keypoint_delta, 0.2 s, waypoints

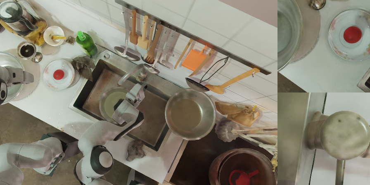R 47 1402 249, 63 10 77, -11 -97 21, 34. L -594 1107 210, 0 100 0, 99 0 14, 77. Camera 1629, 0 99 15, 100 0 0

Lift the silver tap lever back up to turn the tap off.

R500505504502503500500494501 L500500500504500501495500499
